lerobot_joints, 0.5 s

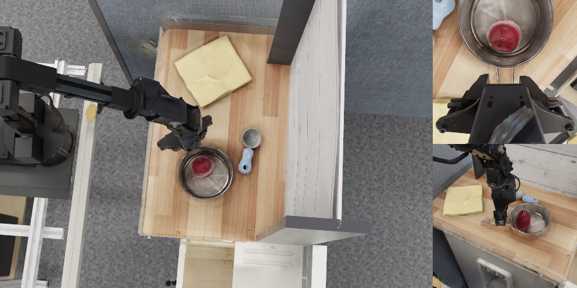R joints 6 4 39 1 45 62, 255 20 44, 3 0 -100, -84 -55 -2, 39. Camera 325 -188 959, -2 22 -98, 100 8 0
{"j1.pos": 6.2, "j2.pos": 4.1, "j3.pos": 38.8, "j4.pos": 0.7, "j5.pos": 45.2, "j6.pos": 61.6, "grip.pos": 70}

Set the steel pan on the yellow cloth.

{"j1.pos": 6.3, "j2.pos": 7.3, "j3.pos": 39.2, "j4.pos": 0.9, "j5.pos": 43.1, "j6.pos": 61.3, "grip.pos": 68}
